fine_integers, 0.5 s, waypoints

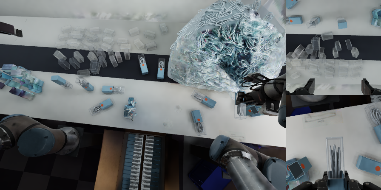R 290 -445 128, 0 0 -100, 18 98 0, 31. L 379 535 420, 48 0 -88, 0 100 0, 88. Camera 84 -8 754, 30 9 -95, 12 -99 -6
28982,-44542,12834,-2777,-31254,54,3064,37859,53467,41972,-33,26400,-21,8752

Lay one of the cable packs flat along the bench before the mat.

31224,-29180,12834,6878,-28431,-2955,1671,37860,53466,41975,-32,26399,-22,8754
